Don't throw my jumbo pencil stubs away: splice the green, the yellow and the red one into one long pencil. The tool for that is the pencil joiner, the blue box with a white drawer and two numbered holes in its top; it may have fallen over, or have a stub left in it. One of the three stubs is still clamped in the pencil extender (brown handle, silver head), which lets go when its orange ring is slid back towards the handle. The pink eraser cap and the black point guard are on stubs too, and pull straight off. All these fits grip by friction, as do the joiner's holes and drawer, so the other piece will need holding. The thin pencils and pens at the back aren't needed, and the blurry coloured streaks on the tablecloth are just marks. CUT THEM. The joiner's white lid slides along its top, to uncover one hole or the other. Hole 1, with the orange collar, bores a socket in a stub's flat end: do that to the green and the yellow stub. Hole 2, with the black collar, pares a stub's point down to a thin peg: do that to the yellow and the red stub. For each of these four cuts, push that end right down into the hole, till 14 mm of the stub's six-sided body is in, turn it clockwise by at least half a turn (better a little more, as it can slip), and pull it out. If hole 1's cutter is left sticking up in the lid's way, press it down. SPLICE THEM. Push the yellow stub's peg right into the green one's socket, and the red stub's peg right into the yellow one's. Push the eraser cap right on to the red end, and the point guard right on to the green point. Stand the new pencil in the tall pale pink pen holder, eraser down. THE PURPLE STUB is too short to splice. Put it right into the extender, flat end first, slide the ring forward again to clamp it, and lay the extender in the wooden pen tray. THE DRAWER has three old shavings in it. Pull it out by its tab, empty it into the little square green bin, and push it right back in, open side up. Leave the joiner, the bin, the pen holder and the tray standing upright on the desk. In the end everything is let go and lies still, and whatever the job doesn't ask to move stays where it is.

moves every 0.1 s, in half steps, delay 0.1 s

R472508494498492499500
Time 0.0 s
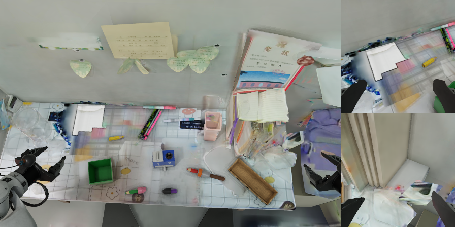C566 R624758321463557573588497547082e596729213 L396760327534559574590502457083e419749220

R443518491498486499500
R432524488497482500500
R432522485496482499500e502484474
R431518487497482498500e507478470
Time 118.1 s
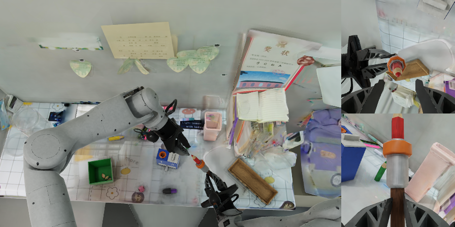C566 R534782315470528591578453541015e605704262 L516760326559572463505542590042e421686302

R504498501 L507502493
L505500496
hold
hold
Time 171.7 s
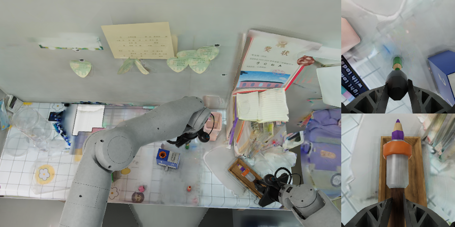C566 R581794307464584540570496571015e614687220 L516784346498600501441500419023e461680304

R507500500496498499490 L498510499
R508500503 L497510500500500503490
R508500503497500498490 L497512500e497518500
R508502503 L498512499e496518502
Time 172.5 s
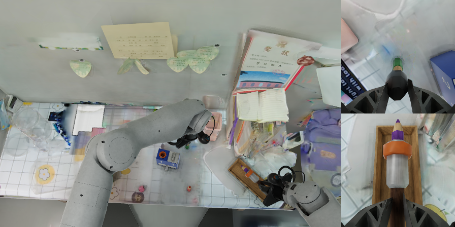C566 R585795306464587535569499572015e614687222 L516787347497600502441500419023e462684304

R505500504 L497508500
R501498506 L498506499
R499498504 L497504500
R498498503 L497504500
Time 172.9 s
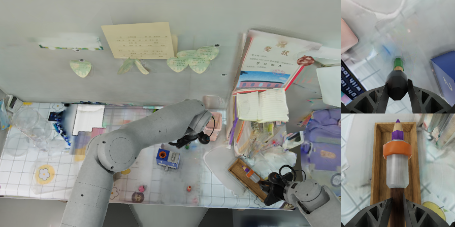C566 R586795306465587534569500572015e614687223 L516788347497600502441500419023e462684304

R498498503 L498504499
R498498503
R498498503
R498498503
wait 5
L497504500
L497508500
L497514500
L499516502
L500510500
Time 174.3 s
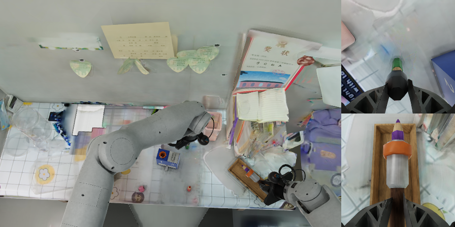C566 R586795307465587534569500572015e614687223 L516790347496600502441500419023e462686304

L500508500
L500510503
L500512503
L502512501
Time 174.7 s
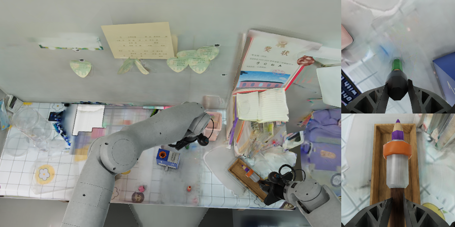C566 R586795307465587534569500572015e614687223 L516792347496600502441500419023e463687303

L500510500
L500508500
L499506502
L500508503
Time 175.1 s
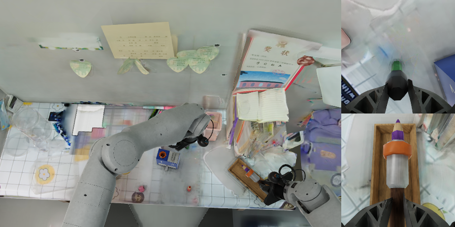C566 R586795307465587534569500572015e614687223 L516794346496600502441500419023e463689303

L500506503
L500506500
L500506500e494516501
L499508502e496518499
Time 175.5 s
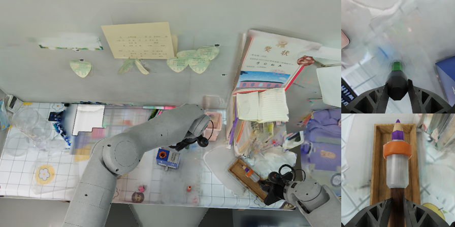C566 R586795307465587534569500572015e614687223 L516795347496600503440500420023e464690303

L501510498
L499508502
L500510500
L500508500
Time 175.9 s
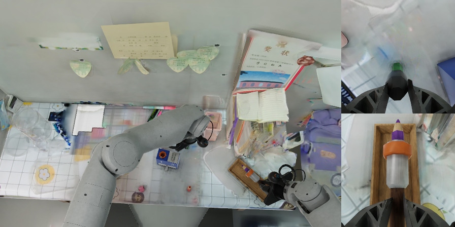C566 R586795307465587534569500572015e614687223 L516797347497600503441500419023e463692303

L500506500
hold
hold
hold
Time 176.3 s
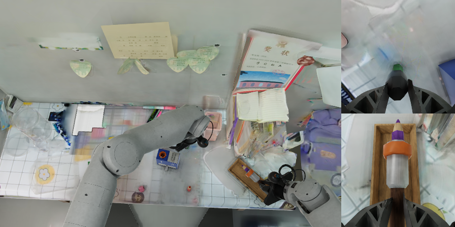C566 R586795307465587534569500572015e614687223 L516797347497600502441500419023e464693303

hold
L498502499502500501517
L498502499502500501517
L498500499500500500512
hold
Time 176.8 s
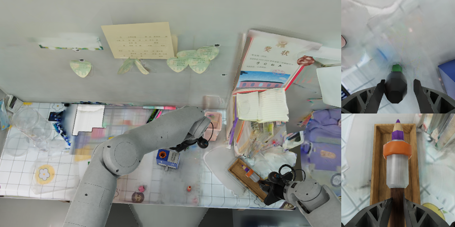C566 R586795307465587534569500572014e614687223 L516798346496600503441500419038e464693303

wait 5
L502486501
R500502500 L503476500
R500504500 L503468500
R500506497 L502468501
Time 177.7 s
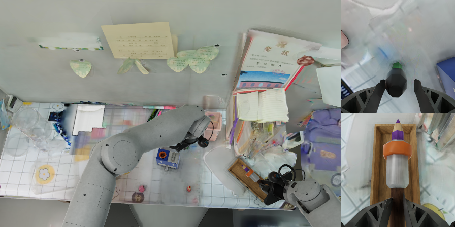C566 R585795307465587534569500572014e614687223 L516795346496600503441500419038e463691303

R501508496 L502468501
R501508496 L500476500
R501508498 L490482500498498499500
R501508498 L479484502500494497500
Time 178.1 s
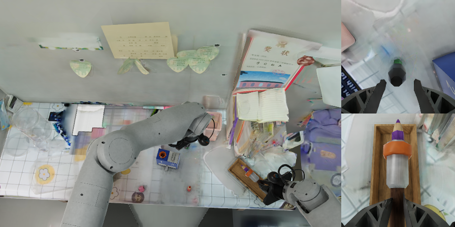C566 R585796307465587534569500572014e614687224 L516790346497600503441500419038e461687304

R501508496 L472484504501492496500
R501508496 L473482503501492496500
R501508496 L473482503500492497500
R501506496500498500490 L483488503
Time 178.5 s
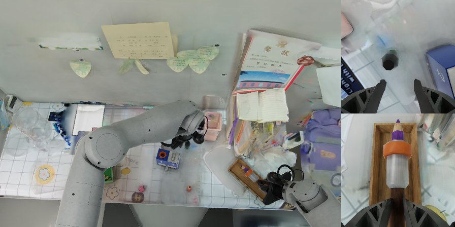C566 R585797307465587534569500572014e614687224 L511787347499600503445502417038e454684305

R501506496 L482494504500494497500e472502502
R502508497 L477498501501492496500e463504503
R501508496 L470500501499492494500
R501506496 L470500501498492496500
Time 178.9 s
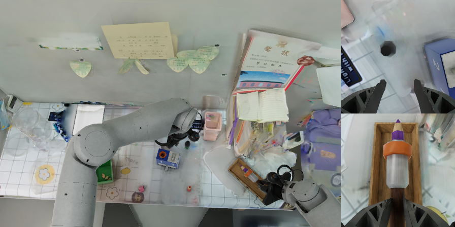C566 R585797307464587534569500573014e615687225 L507785347501600503449503414038e448683306

R501506496 L470498503500492497500
R501506496 L470498503501492496500
R502506497 L469498502501492496500
R502506497 L470496503500490497500
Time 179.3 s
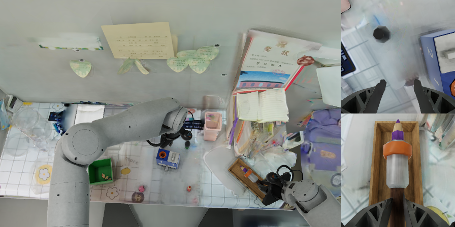C566 R585798307464587534569500573014e615687225 L501785348504600503453505412038e441682306

R502506497 L473498503498490496500
R501506496 L473498503499492494500
R501506496 L469500502501492496500
R501506496 L469500502501492496500
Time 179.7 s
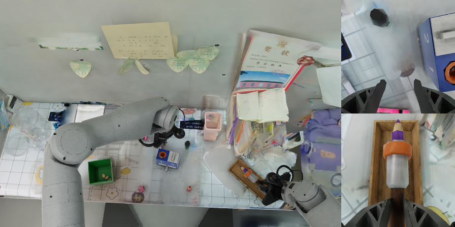C566 R585798307464587534569500573014e615687226 L495785348506600503459506409038e435682305

R502506497 L470500503498492496500
R502506497 L470500503498490496500
R502506497 L472500502499492494500
R501506496 L473502500500492497500
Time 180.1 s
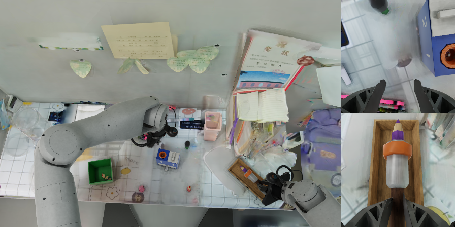C566 R585799307464587534569500573014e615687226 L489785349509600504464507407038e428682304

R501506496 L472502502500492497500
R501506496 L472502502498492496500e467512491
R502506497 L469502502499492494500e465512490
R502506497 L471506499499492494500
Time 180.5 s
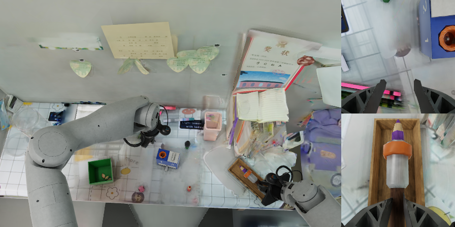C566 R585799307464587534569500573014e615687227 L483785350511599504469508405038e422682302

R502506497 L471506499498492496500
R501506496 L470506501498492496500
R502506497 L468506499498492496500
R502504497 L480506498497494498500
